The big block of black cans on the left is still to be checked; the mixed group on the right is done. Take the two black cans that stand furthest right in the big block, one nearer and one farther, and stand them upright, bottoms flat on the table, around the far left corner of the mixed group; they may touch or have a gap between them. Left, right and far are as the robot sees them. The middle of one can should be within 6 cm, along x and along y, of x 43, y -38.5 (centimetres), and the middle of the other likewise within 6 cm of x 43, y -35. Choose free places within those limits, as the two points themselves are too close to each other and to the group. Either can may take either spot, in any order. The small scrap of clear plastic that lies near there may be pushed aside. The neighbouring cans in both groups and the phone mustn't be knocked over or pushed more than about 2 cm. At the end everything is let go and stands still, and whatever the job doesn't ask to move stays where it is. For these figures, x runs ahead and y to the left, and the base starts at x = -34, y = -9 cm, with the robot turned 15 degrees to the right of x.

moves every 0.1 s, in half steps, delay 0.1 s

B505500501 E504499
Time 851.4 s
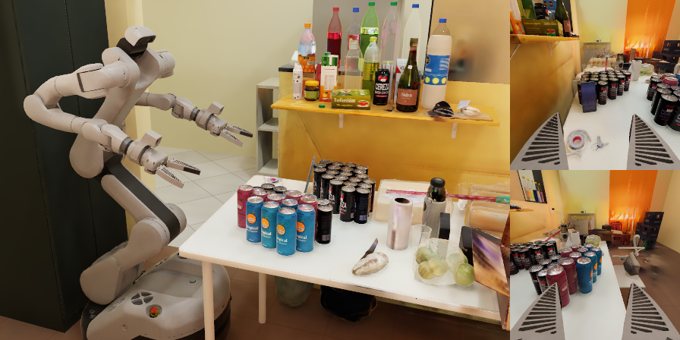C520 R447652656588536469467501406119e302603729 L495654776587537468465501406119e341601834 E500539

B510501500
B515501500
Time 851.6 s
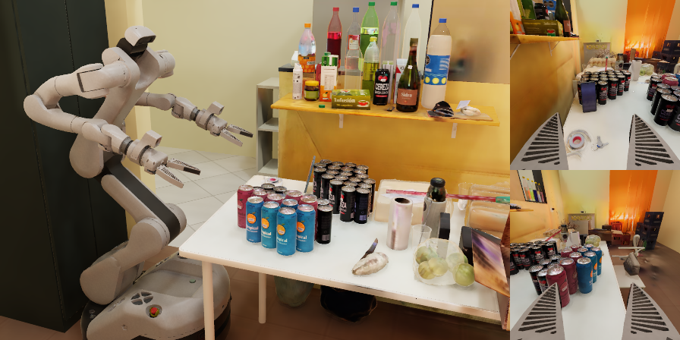C520 R447652656588536469467501406119e303603729 L495654776587537468465501406119e341601834 E500539

B519501500
B520502500
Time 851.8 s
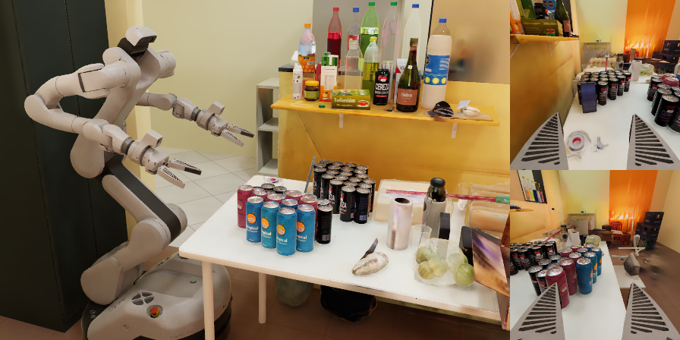C520 R449652655588536469467501406119e304603729 L496654776587537468465501406119e342601833 E500539

B521502500
B521502500
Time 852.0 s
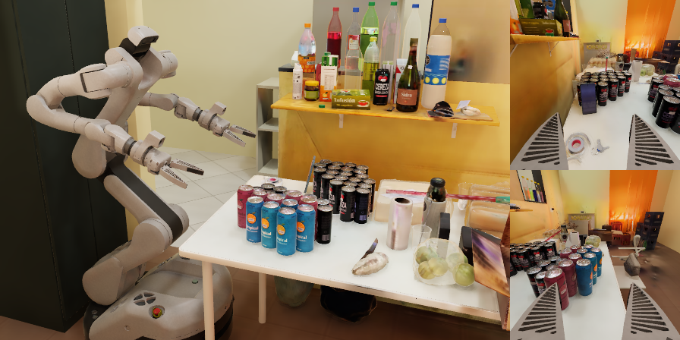C520 R451652654588536469467501406119e306603728 L499654775587537468465501406119e344601832 E500539

B521502500
B522503500
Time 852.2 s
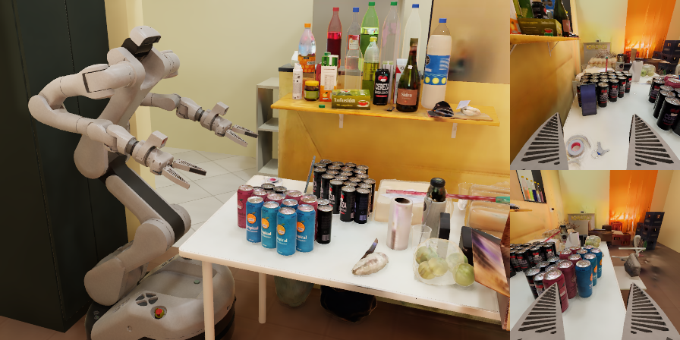C520 R454652653588536469467501406119e309603727 L501654774587537468465501406119e347601831 E500539

B522503500
B522503500
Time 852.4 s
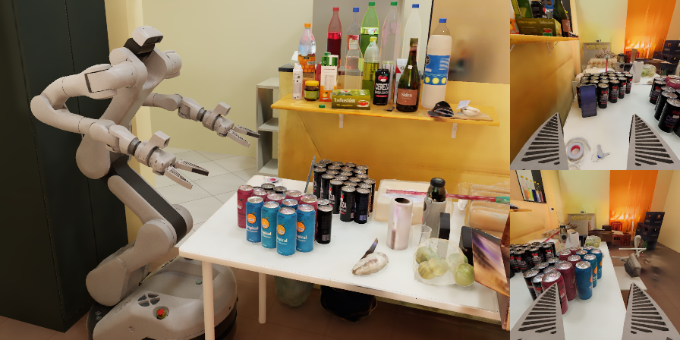C520 R455652653588536469467501406119e310603726 L503654774587537468465501406119e349601831 E500539

B522503500
B522503500
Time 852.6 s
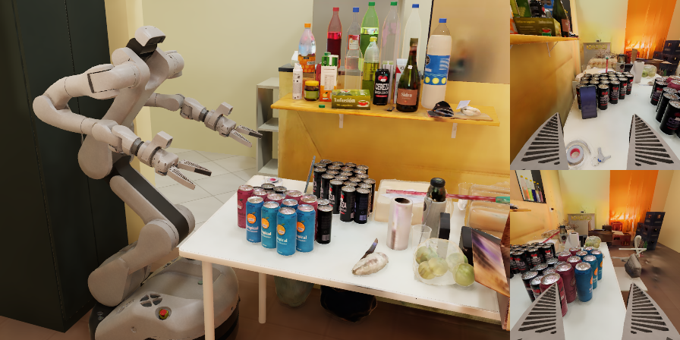C520 R458652652588536469467501406119e313603726 L506654773587537468465501406119e352601830 E500539

B521503500
B521503500
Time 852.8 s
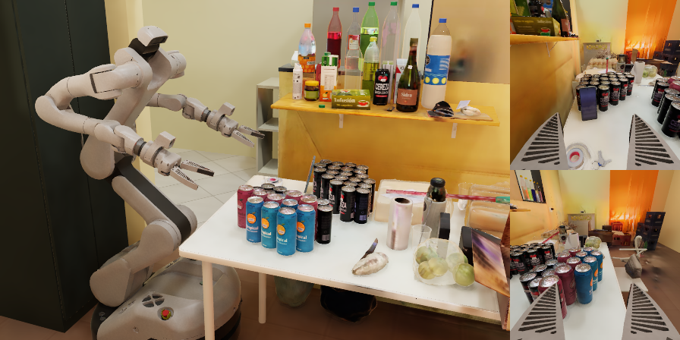C520 R461652651588536469467501406119e316603725 L509654772587537468465501406119e355601829 E500539

B521502500
B521502500
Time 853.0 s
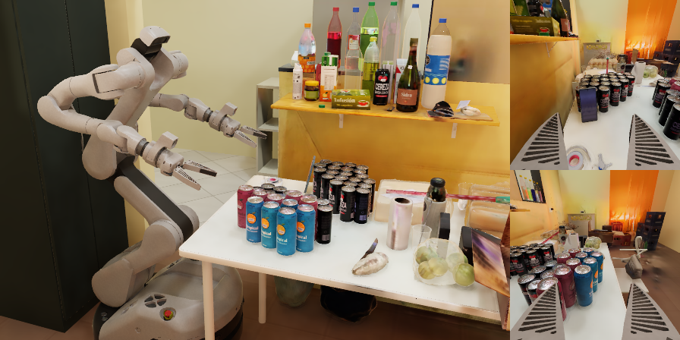C520 R463652651588536469467501406119e318603724 L511654771587537468465501406119e357601829 E500539

B522502500
B522503500
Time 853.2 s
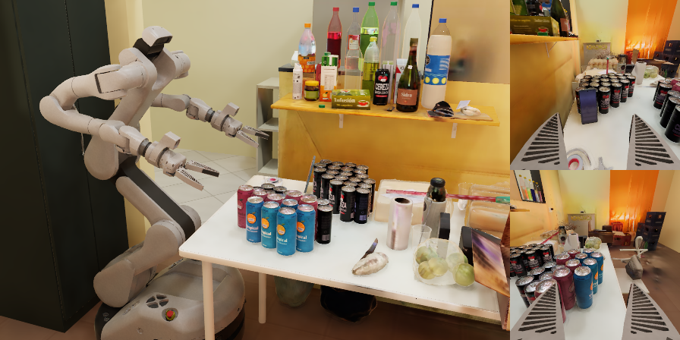C520 R465652650588536469467501406119e320603724 L513654771587537468465501406119e359601828 E500539

B522503500
B522503500
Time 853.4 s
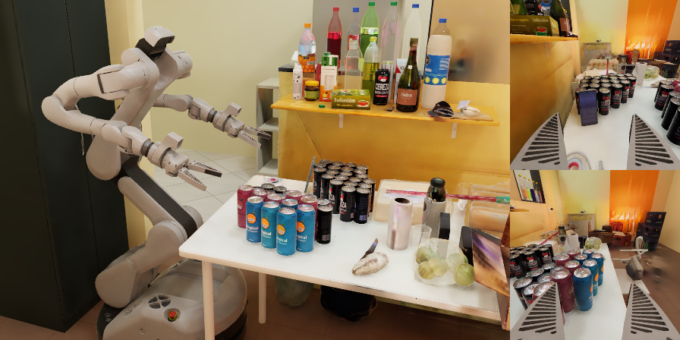C520 R468652649588536469467501406119e323603723 L516654770587537468465501406119e362601827 E500539

B522503500
B521503500
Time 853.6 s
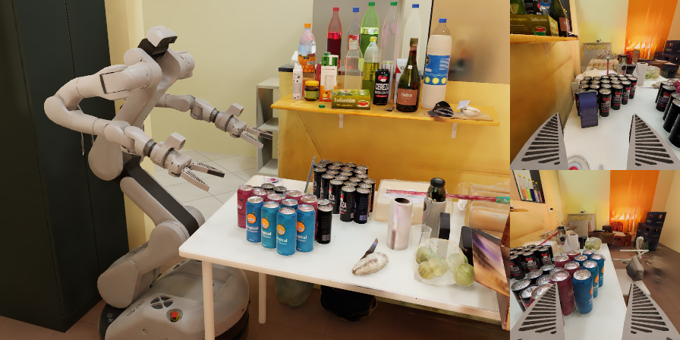C520 R470652648588536469467501406119e325603722 L518654769587537468465501406119e364601826 E500539

B521503500
B521503500
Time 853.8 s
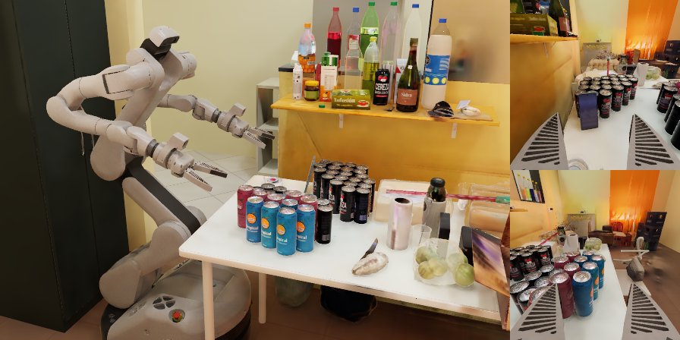C520 R473652648588536469467501406119e328603721 L521654768587537468465501406119e366601826 E500539

B521502500
B522502500
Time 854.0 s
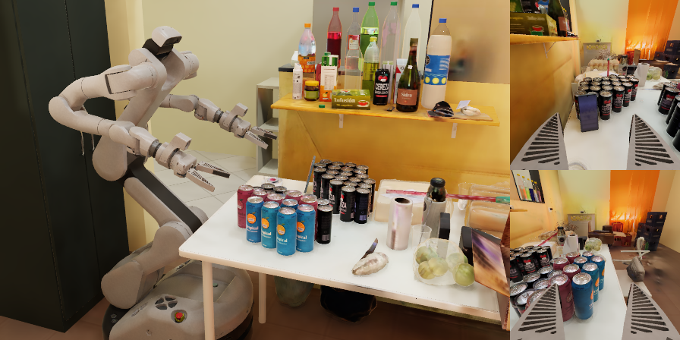C520 R475652647588536469467501406119e330603721 L523654768587537468465501406119e369601825 E500539

B522502500
B522503500
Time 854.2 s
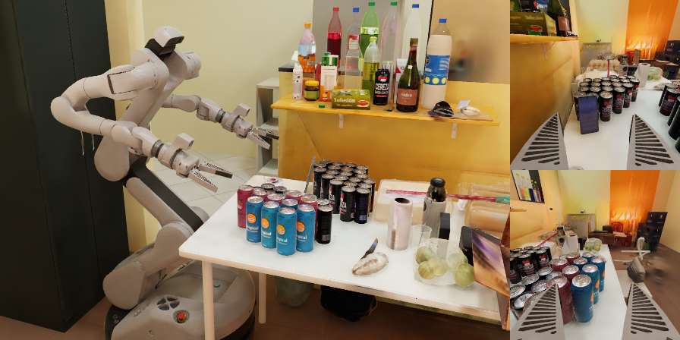C520 R477652646588536469467501406119e332603720 L525654767587537468465501406119e371601824 E500539

B522503500
B521503500
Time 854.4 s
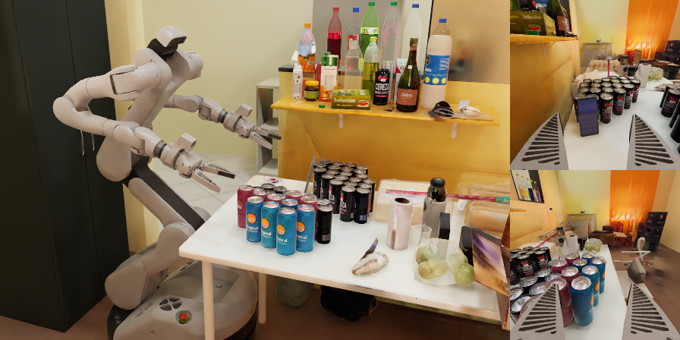C520 R480652645588536469467501406119e335603719 L528654766587537468465501406119e373601824 E500539

B521503500
B521503500
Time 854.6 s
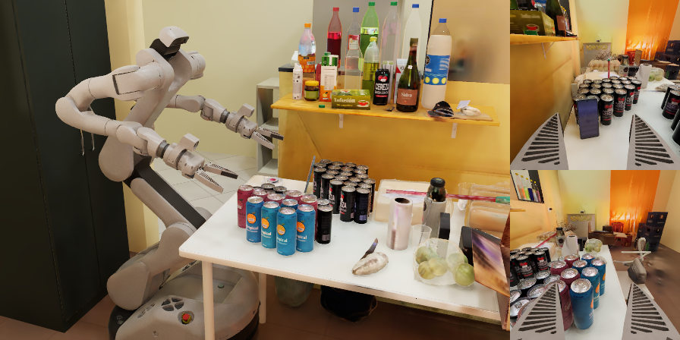C520 R482652645588536469467501406119e337603718 L530654766587537468465501406119e376601823 E500539

B521503500
B522503500
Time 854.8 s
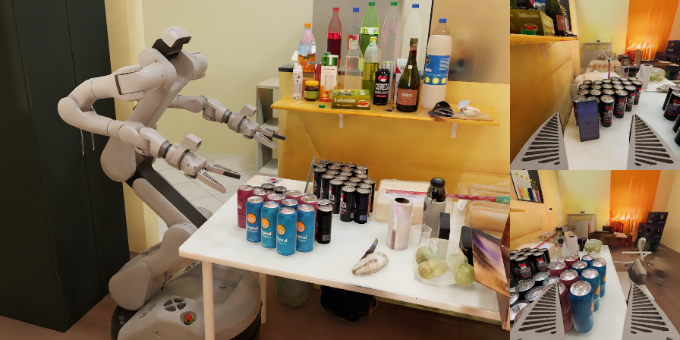C520 R484652644588536469467501406119e339603718 L532654765587537468465501406119e378601822 E500539

B522502500
B522502500
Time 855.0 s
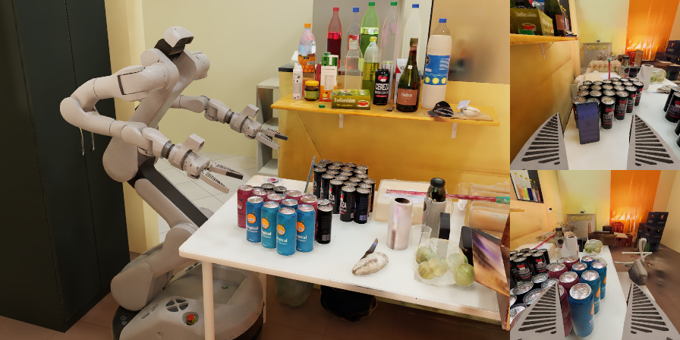C520 R487652643588536469467501406119e342603717 L535654764587537468465501406119e381601821 E500539

B522502500
B521503500
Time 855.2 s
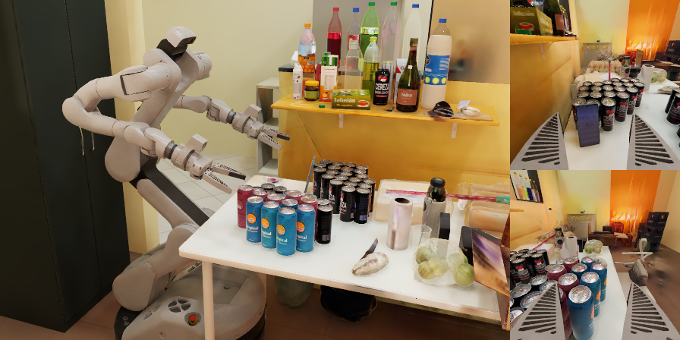C520 R489652643588536469467501406119e344603716 L536654764587537468465501406119e382601821 E500539

B521503500
B521503500
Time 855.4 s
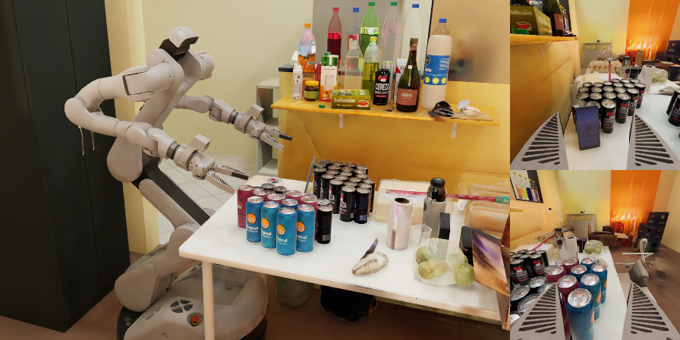C520 R491652642588536469467501406119e346603716 L539654763587537468465501406119e385601820 E500539

B521502500
B521502500
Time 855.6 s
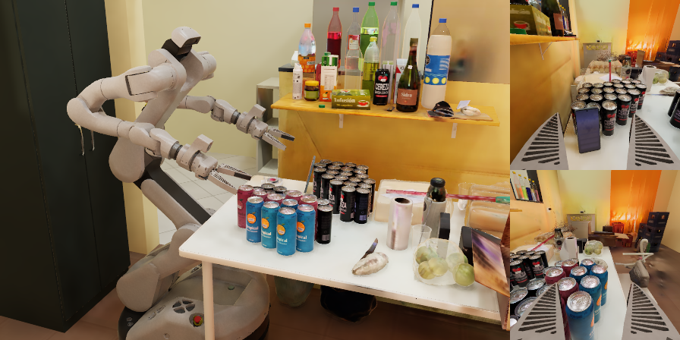C520 R493652641588536469467501406119e348603715 L541654762587537468465501406119e387601819 E500539

B521501500
B521501500
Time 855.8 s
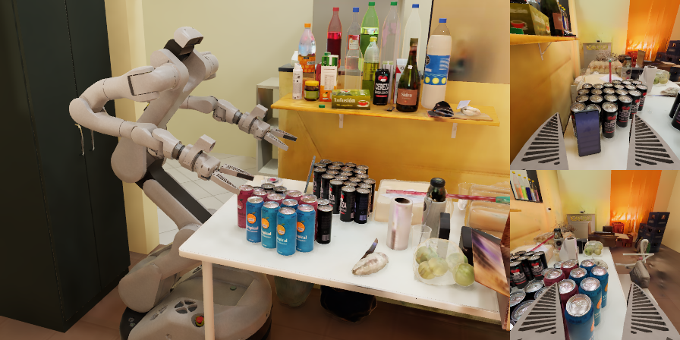C520 R496652640588536469467501406119e351603714 L544654761587537468465501406119e390601818 E500539

B520501500
B520501500
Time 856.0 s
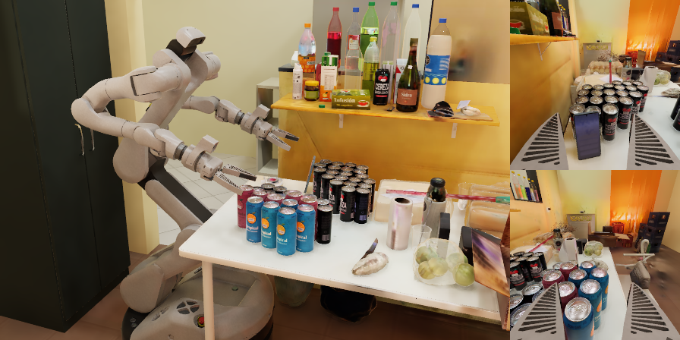C520 R498652640588536469467501406119e353603713 L546654760587537468465501406119e392601818 E500539

B520501500
B520501500
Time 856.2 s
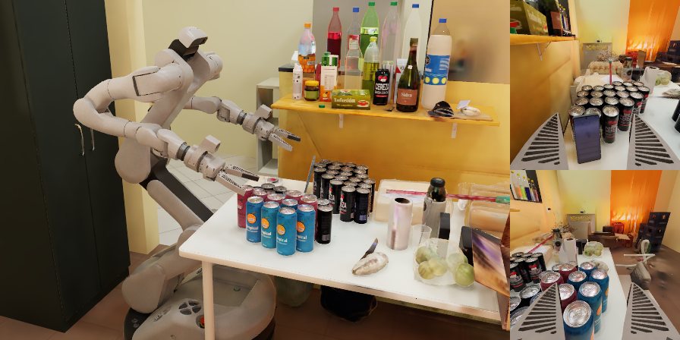C520 R501652639588536469467501406119e356603712 L548654759587537468465501406119e394601817 E500539

B521501500
B521501500
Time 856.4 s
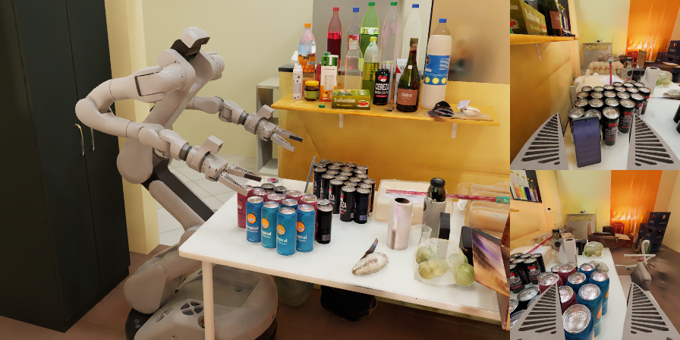C520 R503652638588536469467501406119e358603712 L550654759587537468465501406119e396601816 E500539

B521501500
B521501500
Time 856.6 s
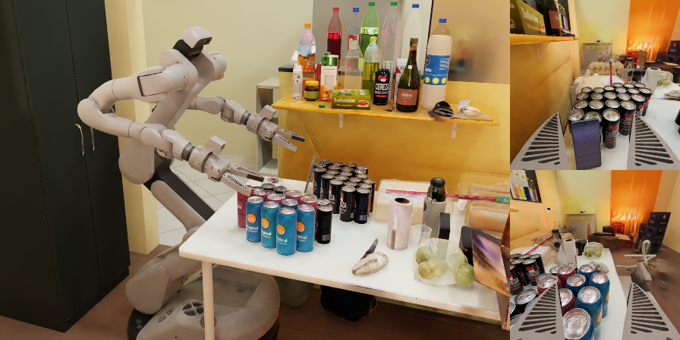C520 R504652637588536469467501406119e359603711 L552654758587537468465501406119e398601815 E500539

B520501500
B520501500
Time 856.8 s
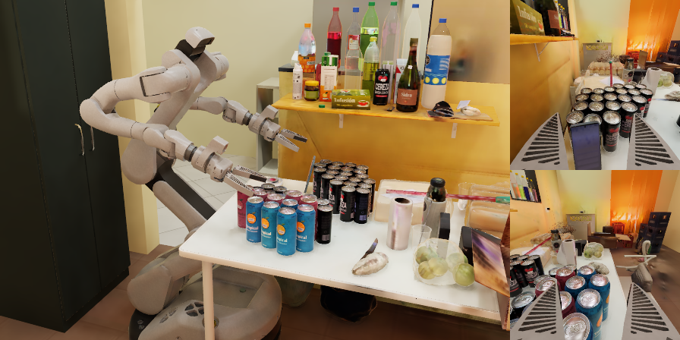C520 R507652636588536469467501406119e362603710 L555654757587537468465501406119e401601814 E500539

B515501500
B511501500
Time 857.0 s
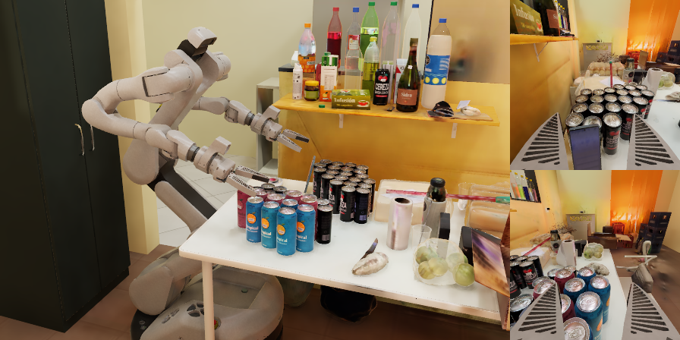C520 R509652635588536469467501406119e364603709 L557654756587537468465501406119e403601814 E500539

B507501500
hold
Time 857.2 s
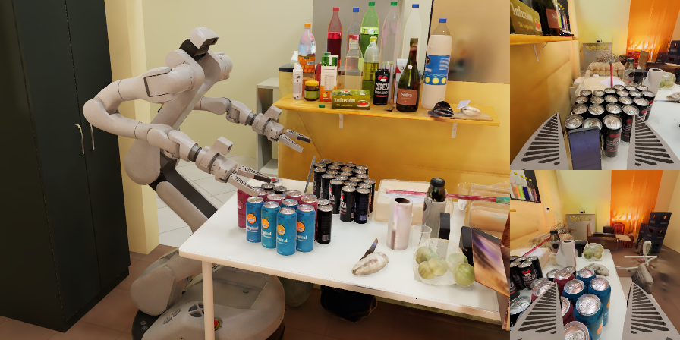C520 R510652635588536469467501406119e365603709 L558654756587537468465501406119e404601813 E500539

hold
hold
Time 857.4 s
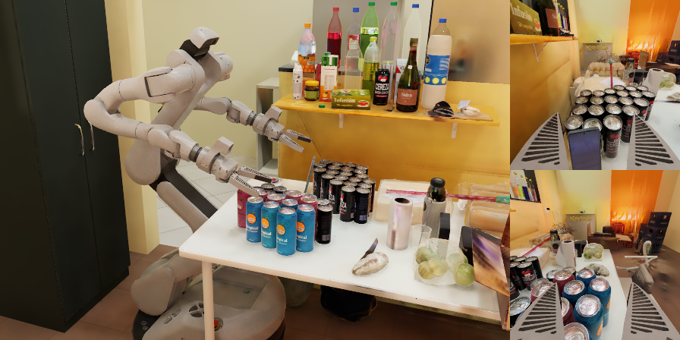C520 R510652635588536469467501406119e365603709 L558654756587537468465501406119e404601813 E500539

hold
hold
R527498492498496507460
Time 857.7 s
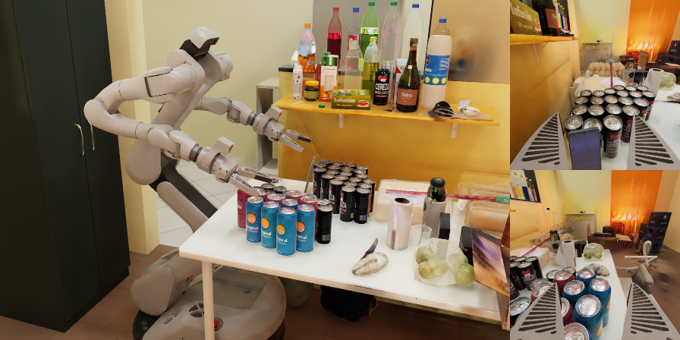C520 R511652635588536469467501406119e366604708 L558654756587537468465501406119e404601813 E500539

R556496485499490515460
R561486485498490511468
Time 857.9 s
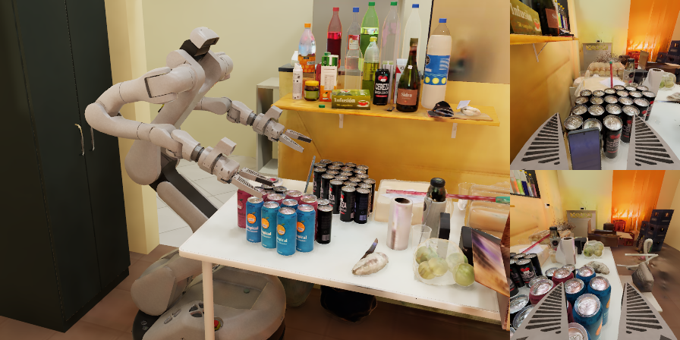C520 R514654633586542472469499405075e369613704 L558654756587537468465501406119e404601813 E500539

R569480491498490511492
R575486495499488515500
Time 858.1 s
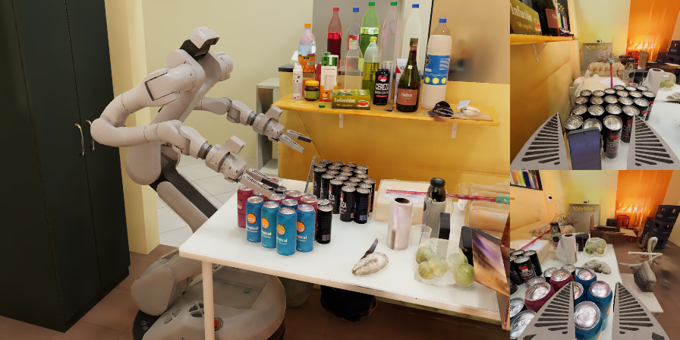C520 R520654632585547474472498404066e377627696 L558654756587537468465501406119e404601813 E500539

R581480493498486518500e685658356
R585480498494482511500e653604324
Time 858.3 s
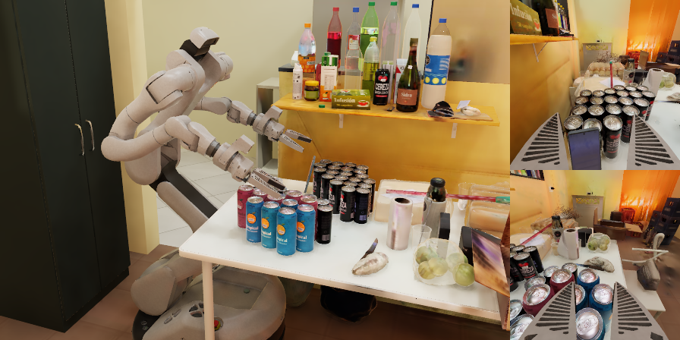C520 R526655633582553479477497403066e390640684 L558654756587537468465501406119e404601813 E500539

R559478492494490511500e589542318
R557490491495490519500e604496250
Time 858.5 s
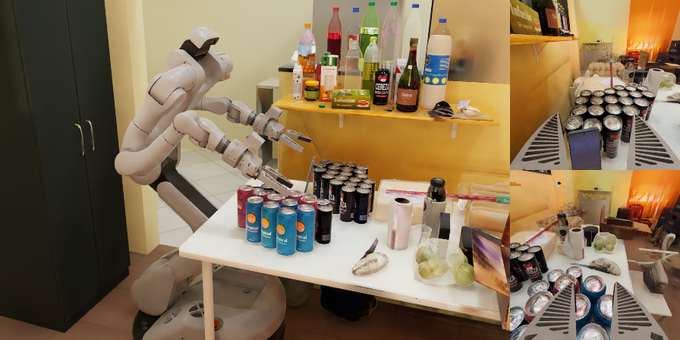C520 R533652634583553482481496402066e400646671 L558654756587537468465501406119e404601813 E500539

R553496493496490523500e613472253
R567496496493486533500e615406190
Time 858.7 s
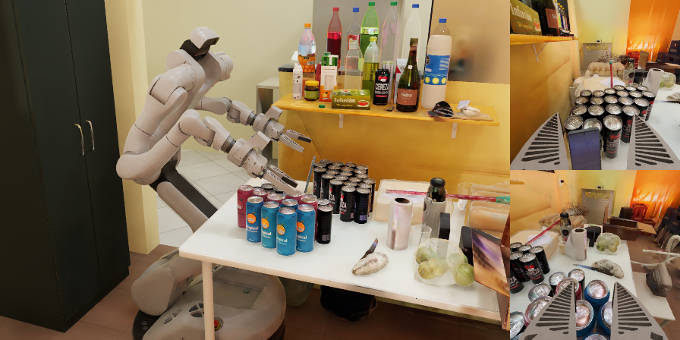C520 R535653635582555484483496402066e403647663 L558654756587537468465501406119e404601813 E500539

R580496495492482540500e620322143
R567500485490486542500e615288169
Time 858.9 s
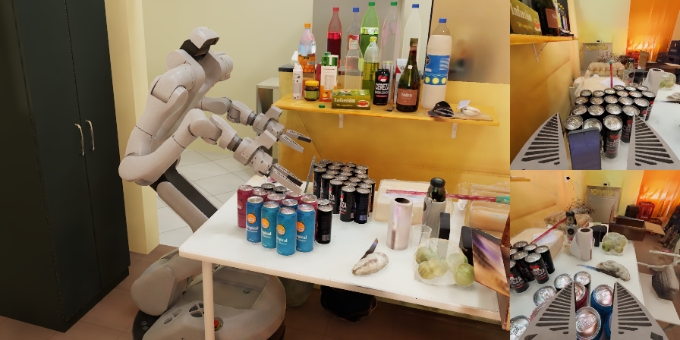C520 R541652640582557489490496401066e409644648 L558654756587537468465501406119e404601813 E500539

R561514464487494550500e641254204
R558522446484498553500e665248265
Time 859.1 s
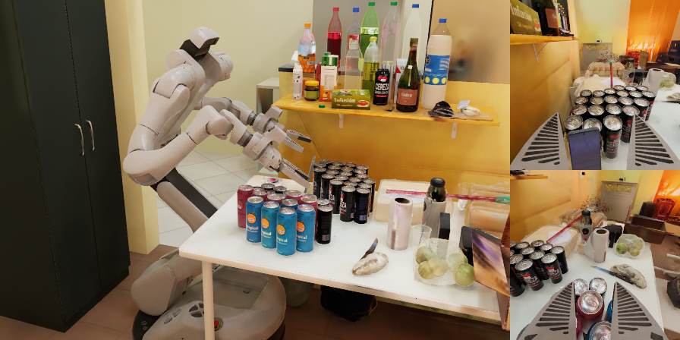C520 R548654652576564501504497400066e420632624 L558654756587537468465501406119e404601813 E500539

R550508412480508542500e639286342
R557496418482506537500e645308391
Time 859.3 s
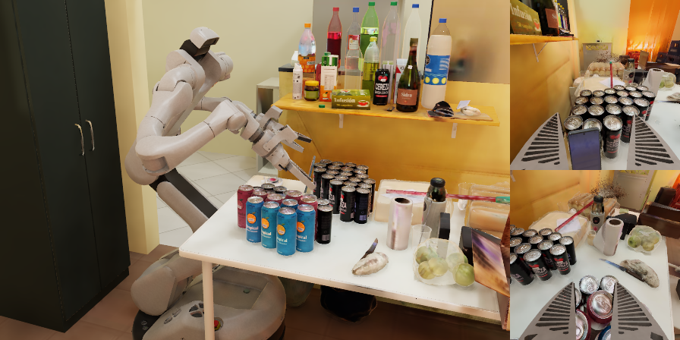C520 R551658653568573502509495400066e431619610 L558654756587537468465501406119e404601813 E500539

R570486441484502536500e657326429
R566478455487502528500e638352453
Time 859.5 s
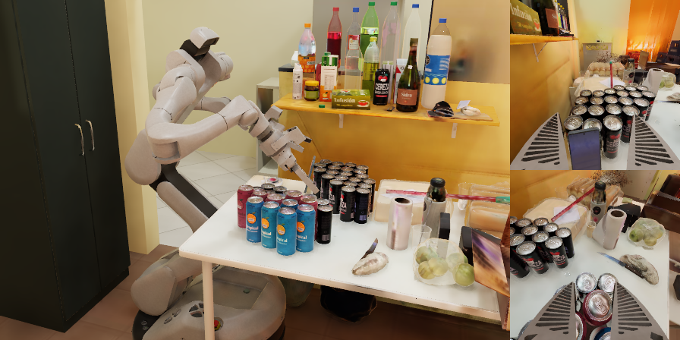C520 R554660652561579501510493401066e440610605 L558654756587537468465501406119e404601813 E500539

R575474478488496530500e656360477
R584474500488490530500e672374501
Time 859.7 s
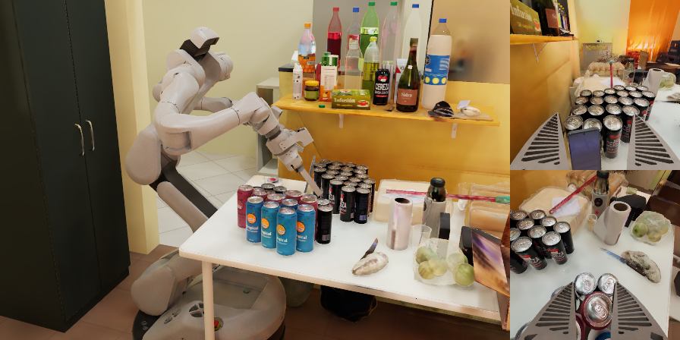C520 R557662652554584501512494401066e450602603 L558654756587537468465501406119e404601813 E500539

R578468507488490524500e650392511
R578466526489486521500e645410532
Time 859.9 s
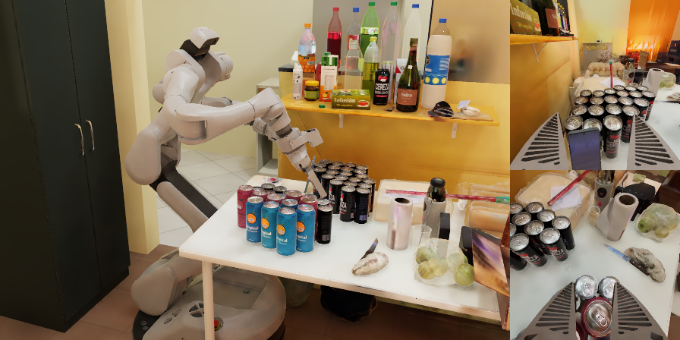C520 R561664653544590501516493402066e463594604 L558654755587537468465501406119e404601813 E500539

R579466545494484517500
R549490550499486515500
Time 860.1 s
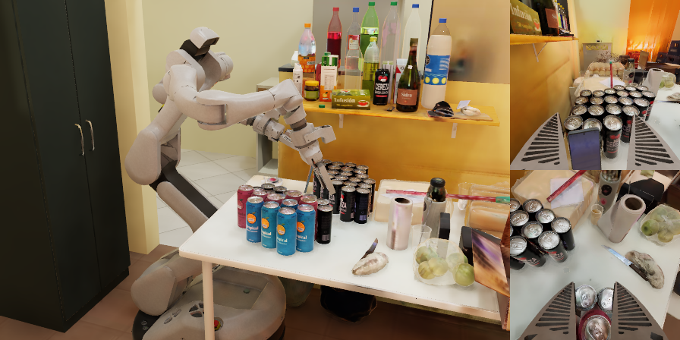C520 R567661655540592500520491402066e473589606 L558654755587537468465501406119e404601813 E500539

R534506555498486518500
R532514563500484522500e591452570
